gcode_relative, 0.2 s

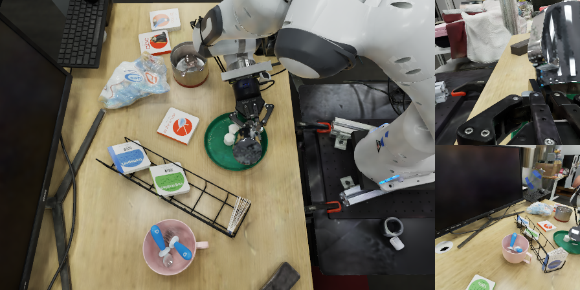R 343 -54 73, -17 98 -10, 97 15 -18, 7. Camera 454 275 851, 0 -37 -93, -100 1 0

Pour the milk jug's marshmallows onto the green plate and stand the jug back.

G91 G1 X0.4 Y-0.7 Z3.9 A2.0 B0.0 C-0.4 S0.0
